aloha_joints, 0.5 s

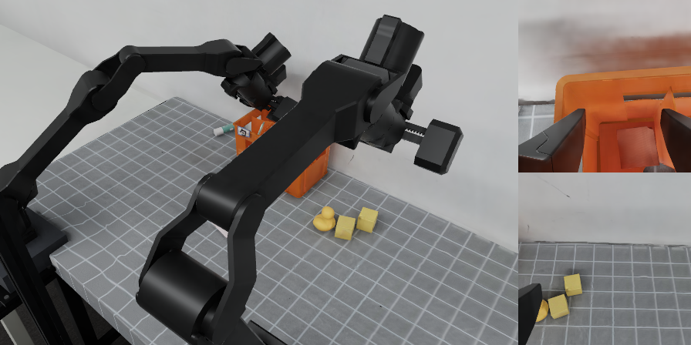R joints -1 69 73 -45 1 -1, 344 -310 333, 76 -3 -65, -1 -100 3, 86. L joints -28 141 130 -44 -21 -15, 567 73 131, 64 6 -77, -5 -99 -13, 41. Camera -232 -491 737, 62 47 -63, 60 -80 0
[-0.485, 2.469, 2.275, -0.769, -0.364, -0.270, 0.48, -0.012, 1.197, 1.277, -0.788, 0.019, -0.022, 1.00]

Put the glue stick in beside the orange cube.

[-0.431, 2.352, 2.163, -0.768, -0.285, -0.629, 0.48, -0.012, 1.197, 1.277, -0.788, 0.019, -0.022, 1.00]
